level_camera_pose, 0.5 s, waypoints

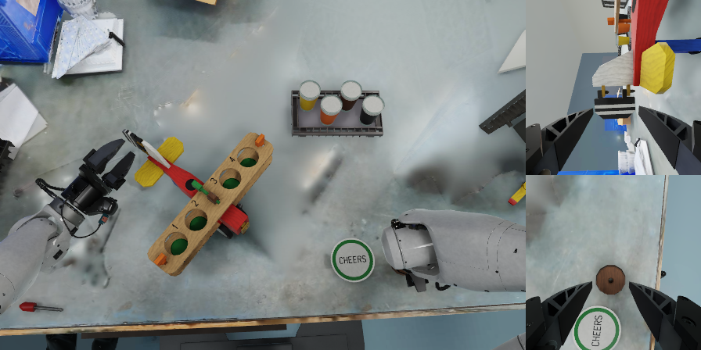R 314 957 150, 25 97 4, 17 0 -98, 59. L -308 883 380, 60 0 80, -1 100 0, 82. Camera 1026, 0 94 34, 100 0 0
R578739288525597504517500402059 L423721345560500580499600500082

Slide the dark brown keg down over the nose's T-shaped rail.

R578739288525597504517500402060 L422721344561500580499600500083
